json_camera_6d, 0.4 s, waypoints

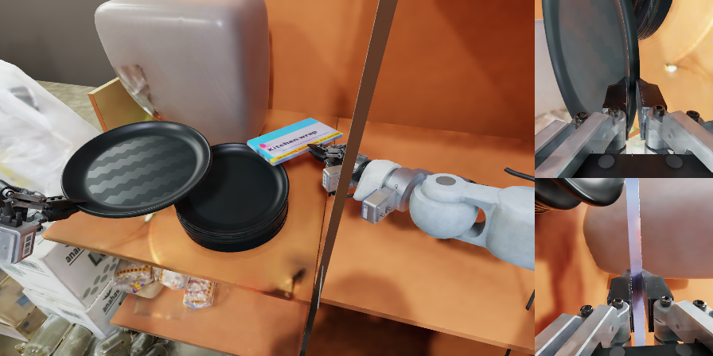R 100 -70 652, -61 -40 68, -11 -81 -58, 9. L -298 43 449, 39 -7 92, -30 93 19, 7. Camera 519, 0 -77 -64
{"right": {"position": [0.100, -0.070, 0.652], "rotation": [-0.781, 0.431, -0.452, -0.110, -0.808, -0.579], "gripper": 0.009}, "left": {"position": [-0.298, 0.043, 0.449], "rotation": [0.870, 0.349, -0.348, -0.297, 0.935, 0.194], "gripper": 0.007}}

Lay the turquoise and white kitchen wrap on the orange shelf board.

{"right": {"position": [0.176, -0.104, 0.696], "rotation": [-0.948, 0.211, -0.240, -0.070, -0.869, -0.489], "gripper": 0.000}, "left": {"position": [-0.202, 0.043, 0.506], "rotation": [0.773, 0.490, -0.404, -0.394, 0.869, 0.298], "gripper": 0.000}}
